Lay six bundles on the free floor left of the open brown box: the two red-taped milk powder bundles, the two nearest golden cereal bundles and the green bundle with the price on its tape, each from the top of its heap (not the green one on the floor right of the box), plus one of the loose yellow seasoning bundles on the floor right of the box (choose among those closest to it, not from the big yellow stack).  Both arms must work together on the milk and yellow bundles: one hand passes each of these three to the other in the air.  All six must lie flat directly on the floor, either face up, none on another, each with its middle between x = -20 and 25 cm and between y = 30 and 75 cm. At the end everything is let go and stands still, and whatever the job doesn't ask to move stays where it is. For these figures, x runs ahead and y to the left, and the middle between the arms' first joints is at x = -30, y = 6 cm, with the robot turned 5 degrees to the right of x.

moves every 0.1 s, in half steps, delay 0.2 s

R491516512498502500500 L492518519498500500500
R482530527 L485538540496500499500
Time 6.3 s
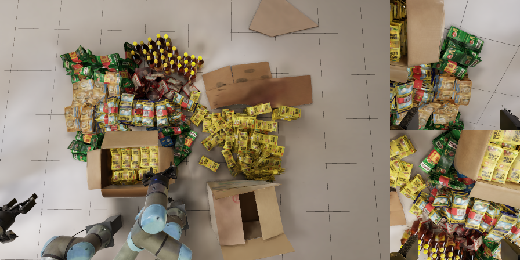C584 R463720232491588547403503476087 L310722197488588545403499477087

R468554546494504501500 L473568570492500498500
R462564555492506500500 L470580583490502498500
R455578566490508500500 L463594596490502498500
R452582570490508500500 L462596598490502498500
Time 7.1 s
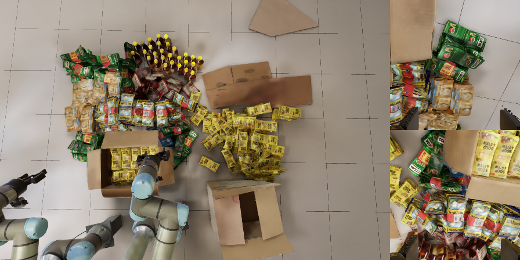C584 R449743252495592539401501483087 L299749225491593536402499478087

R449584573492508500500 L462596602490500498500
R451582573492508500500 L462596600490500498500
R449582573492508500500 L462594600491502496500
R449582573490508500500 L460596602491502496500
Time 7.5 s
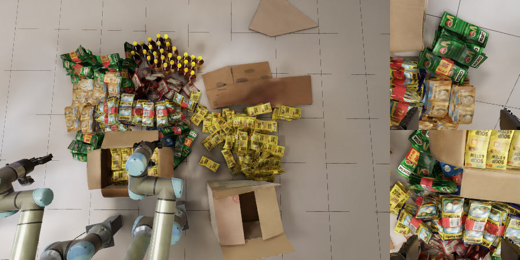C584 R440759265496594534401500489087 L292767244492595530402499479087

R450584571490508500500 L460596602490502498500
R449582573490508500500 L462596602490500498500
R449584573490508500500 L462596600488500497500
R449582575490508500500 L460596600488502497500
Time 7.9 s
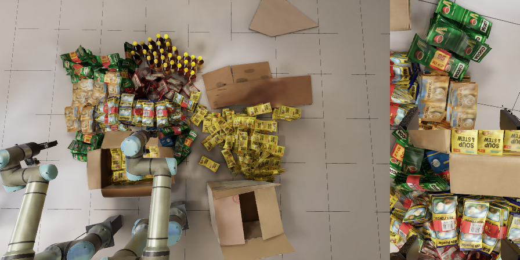C584 R431774278498596528400500495087 L285784263494597524402499480087

R452586571492508498500 L460598600488502497500
R452586571492508498500 L462598600490502498500
R457592564492508500500 L462598600490500498500
R462596561492508500500 L462598598490502498500
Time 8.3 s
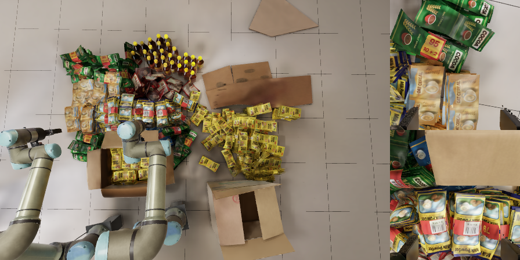C584 R422790292500598522400500500087 L277802281496598517402500480087

R471606549494506501500 L464606592490502498500
R474612546 L467614585490502498500
R485608532 L474620566492500498500
R491602525498500500500 L481622551
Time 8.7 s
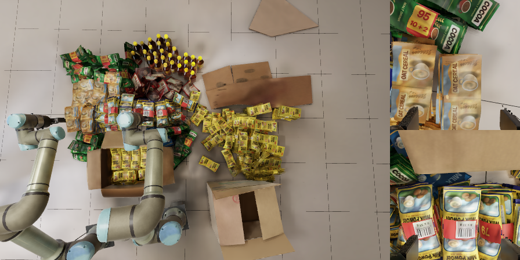C584 R416809301500598518400500504087 L271821299497599511402500482087

R497580516 L490604528
R497564512 L494582517
R499532506 L497542505
R500514502 L498518502
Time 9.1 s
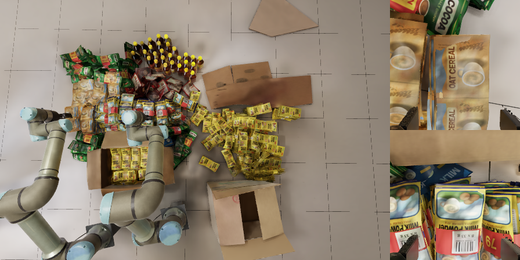C584 R415824305501599517400500504087 L269839306498600509402500481087

hold
hold
R497522503 L498522502
R496544507 L497542503
R496558509 L497556505
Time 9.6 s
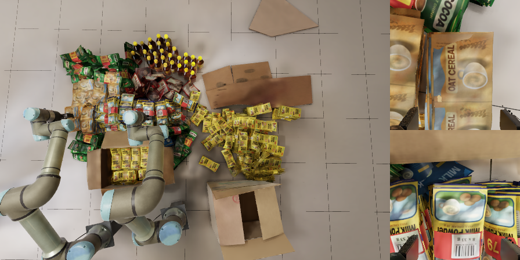C584 R415826305501599517400500504087 L268842306498600509402500481087

R499554512 L499552506
R500546510 L499546504
R500540508 L499540504
R501534506 L499536504
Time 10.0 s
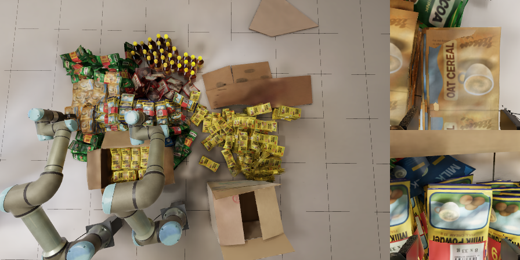C584 R415836307501599517400500504087 L268852307498600509402500481087

R501534506 L499536504
R501526506 L500526502
R501516504 L500516502
R502506502500502500460 L500506502498500500460
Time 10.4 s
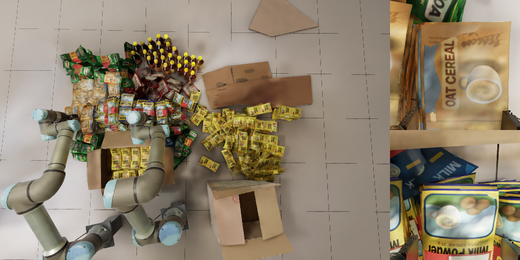C584 R414842308501599517400500504087 L268858307498600509402500481087

R502502502500502500460 L500504500498500500460
R502500502500502500460 L500502500498500500460
R500500500500500500460 L500504498500500500460
R500478500500500500460 L500480498500500500460
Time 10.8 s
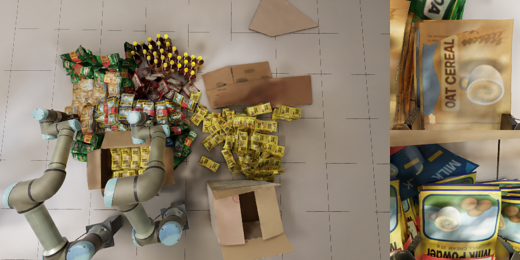C584 R415843308501599517400500504077 L268858308498600509402500481081

R500454500500500500460 L500456498500500500460
R500420502 L500422498
R501404504 L499402504
R501410504 L500410502
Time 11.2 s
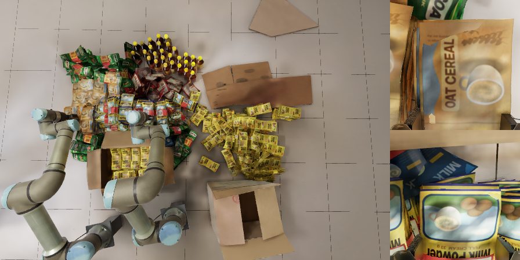C584 R415837308501599516400500504077 L268852307498600508402500481081

R500426502 L499426504
R500458502 L499458504
R500478502 L499478504
R500494502 L500492502
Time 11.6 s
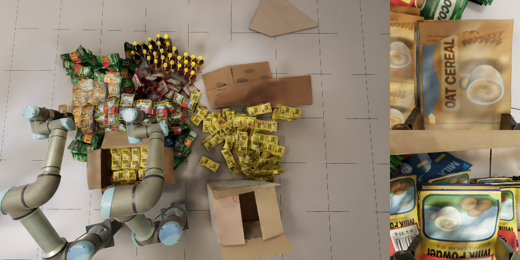C584 R415824308501599517400500504077 L268839307498600508402500481081

R500496502 L500492502
R500496502 L500492502
L500494502
hold
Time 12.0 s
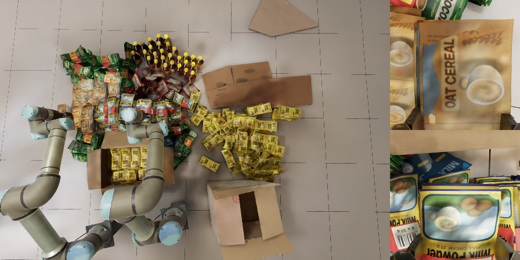C584 R415824308501599517400500504077 L268839307498600508402500481081

hold
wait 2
R490486498500496500490 L485498476500510500490
R481472494500492500490 L469498452500518500490
R468450489500486500490 L447496413500534500490
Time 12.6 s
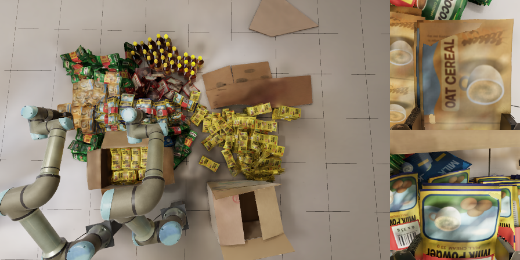C584 R415823308501599517400500504077 L267838307498600509402500483081

R462442488500482500490 L434496396500540500490
R450428483500476500490 L424496377500548500490
R445426478500474500490 L424496377500548500490
R437426470500468500490 L427502372500550500490
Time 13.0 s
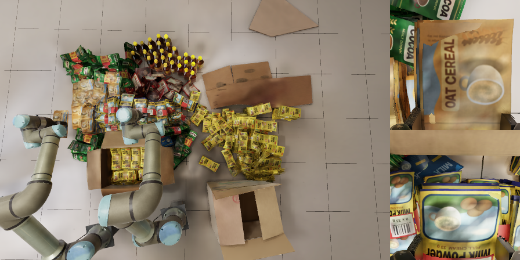C584 R408813306499598517400500493077 L256837289500600509400499506081

R434434463500466500490 L429506372500550500490
R428446454500462500490 L432516371500550500490
R425452449500460500490 L436522370498548500490
R423466440498456500490 L440534368498548500490
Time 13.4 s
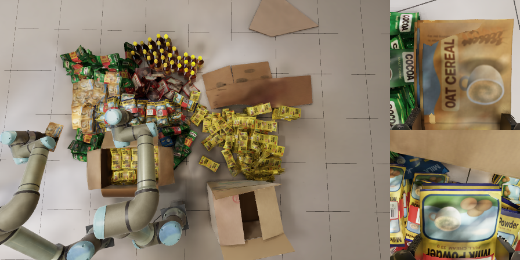C584 R396800300495598517404500473077 L243838266503600509407499538081

R424476436498454500490 L444540369500548500490
R425486433498454500490 L449550368500546500490
R425488431500456500490 L454554369500544500490
R423492428500456500490 L458560370500544500490
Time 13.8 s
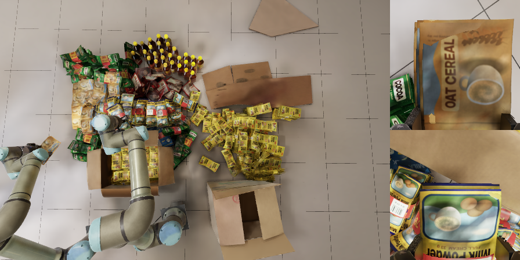C584 R382794289491598515416500446077 L232845242505600507423499564081

R423492430500454500490 L458560372500546498490
R425492433500454500490 L458562372498546498490
R425490431498454498490 L458566370498544500490
R425490429498454498490 L461570375500542500490
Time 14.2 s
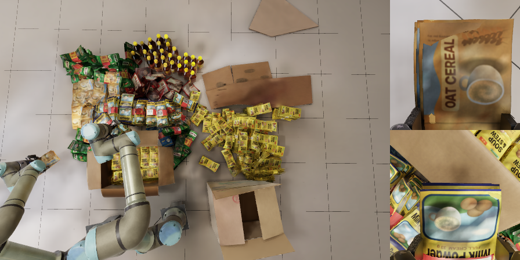C584 R368792277487598512434500424077 L224855219507600505445499583081

R423490430498454500490 L465574380500540500490
R425490431500454500490 L475586415498528500490
R425490431500454500490 L487594446498518500490
R425490431500454500490 L496588479498506500490
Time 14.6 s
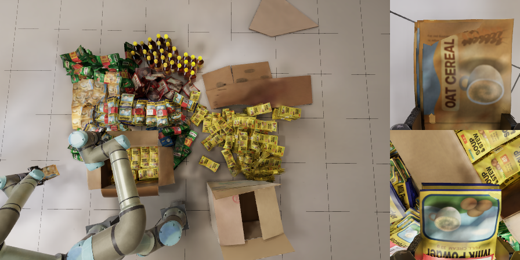C584 R354790264485599507459500409077 L217867198508600504467499594081

R423492432500456500490 L500572490
R422498434500456500490 L502556498
R422504434498458500490 L503550497
R422510436498458500490 L502532498
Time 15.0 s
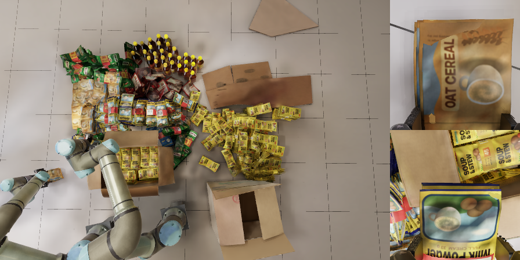C584 R340788252483599503487501401077 L216881195508600503470499595081

R418514435498460500490 L502522498
R419522440500462498490 L502510498500500498514
R418526443498466500490 L502508498500500498507
R417536447498468500490 L501476496500500498507
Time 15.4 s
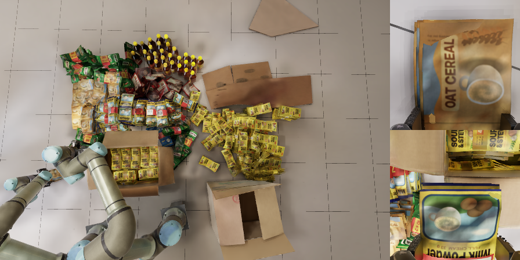C584 R325789241483599498512500401077 L216885195508600503470499595081

R417540449498470500490 L499448496
R420548454500474498490 L505404495501498496500
R421552456500478498490 L513382495502496492500
R423558461500480500490 L532364493505490487500
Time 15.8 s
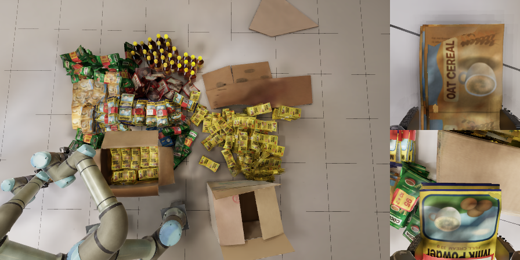C584 R310795232484599495531500405077 L216876195509600504469499595087

R421556460498480500490 L544366493508486481500
R424560463498480500490 L554366495509484477500
R428562464498482498490 L554366495509484477500
R441562469500486498490 L556366496509484477500
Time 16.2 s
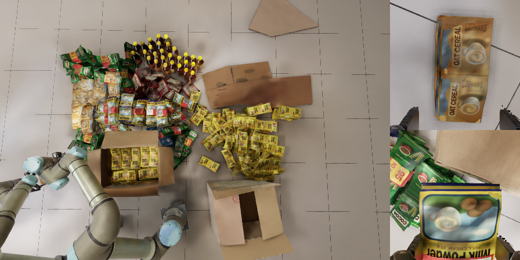C584 R295804225484599493543500410077 L222851195518598509462498593087

R451558473500488500490 L555366493511482478500
R462558477500490500490 L561370501509484477500
R463558480498490500490 L571374505509484477500
R471552483498492498490 L593398522506488481500
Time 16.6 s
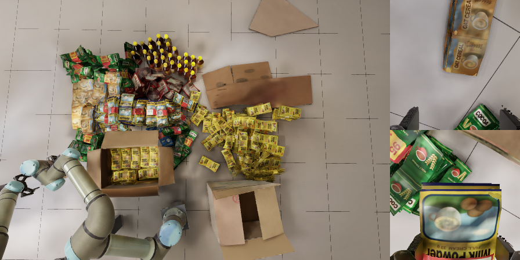C584 R286814220485599492550501414077 L232826194530594518452498588087

R479544485498494498490 L609418536507490485500
R490528490 L620454550504494493500
R497516495 L617474554
R500506498 L598496548
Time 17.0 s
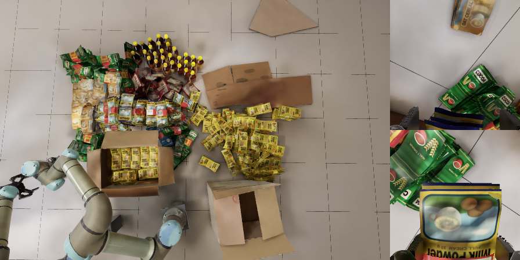C584 R281821217486599491554500416076 L251809200538589525446499584087

R502506498 L576500537
R502508498 L539504519
R502508498 L519502508
R500506498
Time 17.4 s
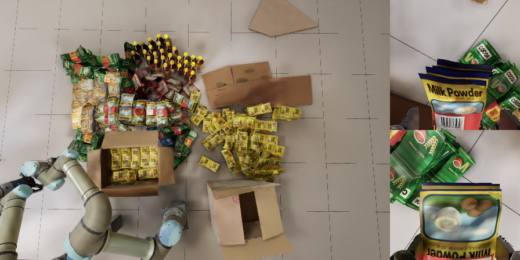C584 R281821217486599491554500416076 L265808207537589525446499584087

hold
hold
hold
hold
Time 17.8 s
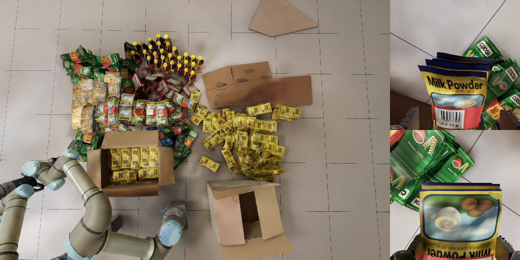C584 R281822217486599491554499416076 L265808207538589525446499584087

L507522504
L515540507500498498500
L520550512
L520548512
L518540512
L516536510
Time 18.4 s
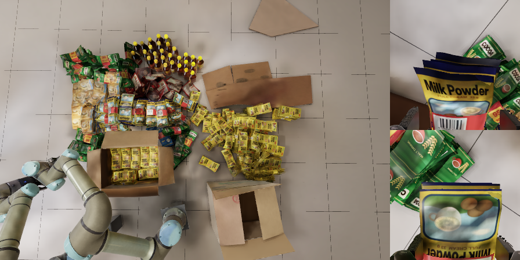C584 R281822217486599491554499416076 L268816209538589525445500584087

L512530509
L513532507
L509522506
L507514504
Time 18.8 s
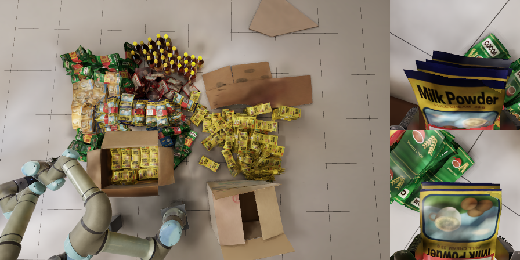C584 R281822217486599491554499416076 L271822211538589525445500584087

L502504502500500500460
L500502500500500500460
L500500500500500500460
L500500498498500500460
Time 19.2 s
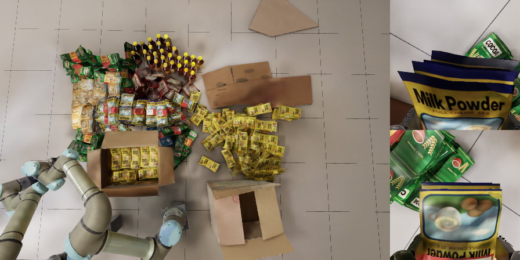C584 R281822217487599491554499416076 L272824211538589525445500584077

L500500500498500500460
L500500500500500500460
hold
hold
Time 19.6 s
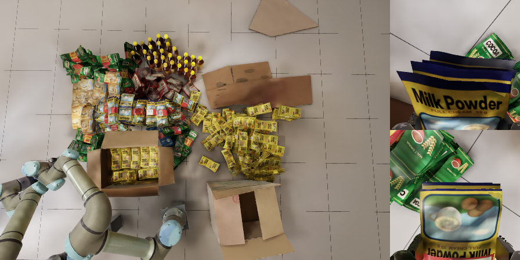C584 R281822217487599491554499416076 L272824211538589525445500584077

hold
hold
R500498502502500502514
R500498502502500502511
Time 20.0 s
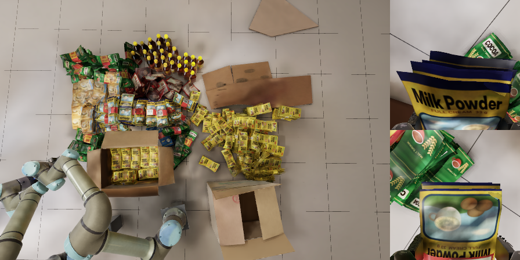C584 R281822217487599491554499416076 L272824212538589525445500584077

R503472503500500502511 L500524498
R507444504500500500507 L501550496
R528412514500496500500 L501582476498506502490
R544398522502494500500 L503596458498512502490
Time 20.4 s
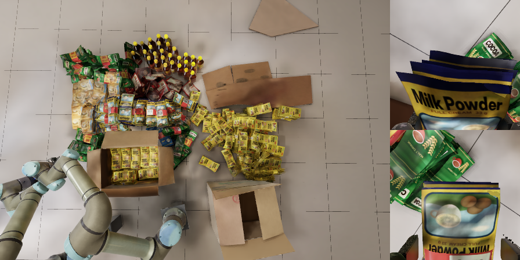C584 R282818217486599490554499416087 L272828211538589525446500584076

R580406536500488500500 L503604429497520503490
R602424538500482500500 L504600417499522504490
R621448547500478500500 L504598407499524506490
R621454547500476502500 L505598409499524504490
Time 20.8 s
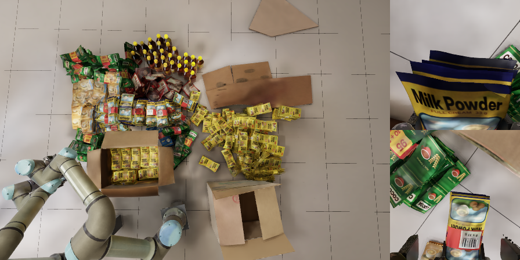C584 R294802223487599490559499420087 L273846200539590520455500589076

R623468555500474500500 L505598421497522503490
R622470559500472500500 L504596433497518503490
R621480567500470500500 L501592459500510502490
R618484570500468502500 L501590478500506502490
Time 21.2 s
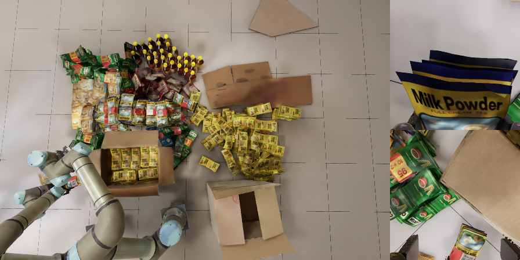C584 R316795232489599488572499431087 L274863186539591513468500595076

R614492578500466500500 L497572495
R614494580500466500500 L498556500
R608496578500466500500 L498542502
R602496575500468500500 L498538500
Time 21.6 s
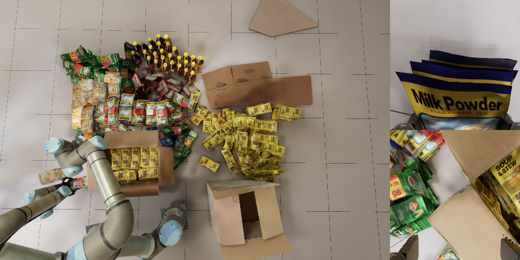C584 R337793246492599485585499447087 L274877183539591512470500595076

R580500558500474500500 L498526502
R562498546502480500500 L498516502
R532500523500490500500 L498506502500500500514
R514500509 L498502502500500500511
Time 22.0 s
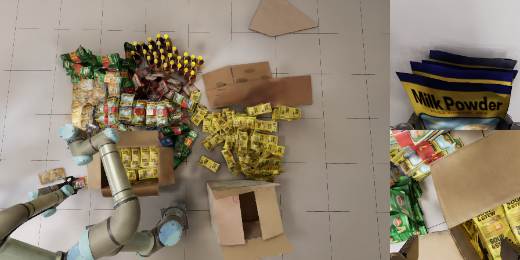C584 R353793257494598484593500463087 L274883183539591512470500595076

L498500502500500500511
R502504500 L498500502500500500507
R502504500
hold
